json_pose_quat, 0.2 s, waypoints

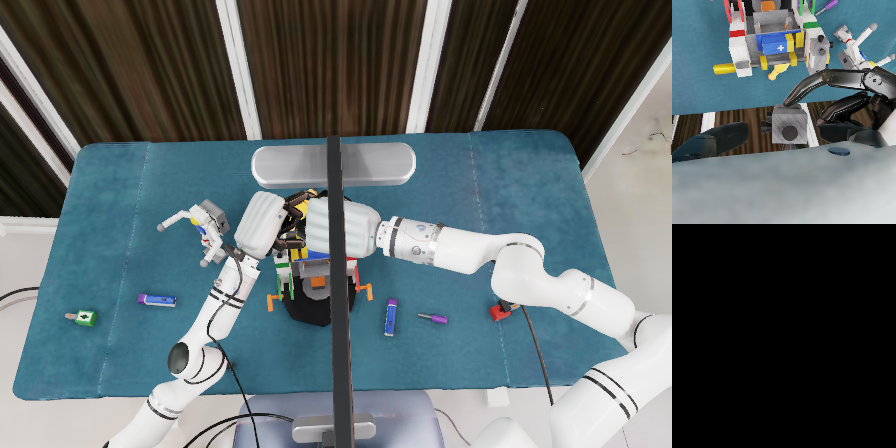R 395 -8 467, 49 15 -86, -2 99 16, 57, tips -12 89 131, -26 135 150, -24 69 86, -40 74 74, -55 78 62. L 424 3 431, 20 -92 -33, 72 -9 69, 23, tips -13 96 118, 3 119 149, 10 72 83, 28 75 80, 45 79 71. Camera -43 0 1238, 49 -2 -87, -6 -100 -1
{"right": {"position": [0.395, -0.008, 0.467], "rotation": [0.254, 0.010, 0.964, 0.079], "gripper": 0.057, "thumb": [-0.012, 0.089, 0.131], "index": [-0.026, 0.135, 0.150], "middle": [-0.024, 0.069, 0.086], "ring": [-0.040, 0.074, 0.074], "little": [-0.055, 0.078, 0.062]}, "left": {"position": [0.424, 0.003, 0.431], "rotation": [0.557, 0.722, 0.380, -0.154], "gripper": 0.023, "thumb": [-0.013, 0.096, 0.118], "index": [0.003, 0.119, 0.149], "middle": [0.010, 0.072, 0.083], "ring": [0.028, 0.075, 0.080], "little": [0.045, 0.079, 0.071]}}

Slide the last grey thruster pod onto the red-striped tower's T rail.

{"right": {"position": [0.399, -0.007, 0.459], "rotation": [0.254, 0.010, 0.964, 0.078], "gripper": 0.064, "thumb": [-0.012, 0.090, 0.130], "index": [-0.026, 0.134, 0.150]}, "left": {"rotation": [0.557, 0.722, 0.380, -0.155], "gripper": 0.000, "thumb": [-0.013, 0.096, 0.119]}}
